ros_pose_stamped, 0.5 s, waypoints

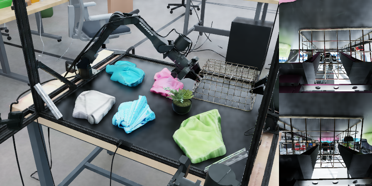R 182 -358 74, -4 91 -42, -100 -4 0, 52. L 174 -108 70, 2 -83 -56, 100 3 0, 51. Camera -1107 -469 747, 76 41 -51, 48 -88 0
right_pose: {position: {x: 0.1815, y: -0.3577, z: 0.0744}, orientation: {x: -0.610, y: 0.582, z: 0.387, w: 0.373}}
right_gripper: {position: 0.0516}
left_pose: {position: {x: 0.1736, y: -0.1084, z: 0.0698}, orientation: {x: 0.615, y: 0.634, z: -0.327, w: 0.336}}
left_gripper: {position: 0.0508}

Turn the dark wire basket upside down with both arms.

right_pose: {position: {x: 0.1849, y: -0.3764, z: 0.0824}, orientation: {x: -0.606, y: 0.583, z: 0.388, w: 0.378}}
left_pose: {position: {x: 0.1752, y: -0.0904, z: 0.0798}, orientation: {x: 0.612, y: 0.634, z: -0.329, w: 0.340}}
left_gripper: {position: 0.0521}
